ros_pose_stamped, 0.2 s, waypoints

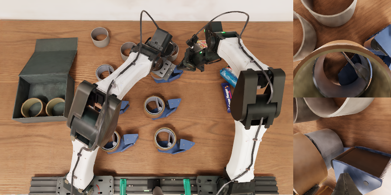R 466 -111 65, 5 64 -77, -8 -76 -64, 0. L 462 -25 80, 37 -25 -90, -58 -82 -1, 86. Camera 77 38 777, 33 -1 -94, -1 -100 1
right_pose: {position: {x: 0.4659, y: -0.1113, z: 0.0650}, orientation: {x: -0.939, y: 0.045, z: -0.011, w: 0.342}}
right_gripper: {position: 0.0000}
left_pose: {position: {x: 0.4621, y: -0.0253, z: 0.0800}, orientation: {x: 0.927, y: -0.296, z: 0.220, w: 0.062}}
left_gripper: {position: 0.0863}

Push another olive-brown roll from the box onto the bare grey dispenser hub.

right_pose: {position: {x: 0.4603, y: -0.1121, z: 0.0513}, orientation: {x: -0.944, y: 0.047, z: 0.008, w: 0.326}}
right_gripper: {position: 0.0001}
left_pose: {position: {x: 0.4651, y: -0.0254, z: 0.0634}, orientation: {x: 0.928, y: -0.296, z: 0.217, w: 0.063}}
left_gripper: {position: 0.0687}
